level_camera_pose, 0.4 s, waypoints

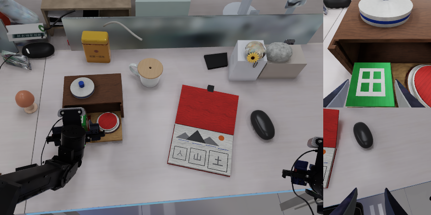R 431 695 233, 10 77 64, 99 0 -15, 39. L -214 825 405, -11 51 86, 99 1 13, 67. Camera 865, 6 86 50, 100 -7 0
R608674308510577564599500485039 L446706351489551586599501513067

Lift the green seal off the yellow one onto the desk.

R608674308510577564599500485040 L447706352489550586599500513066
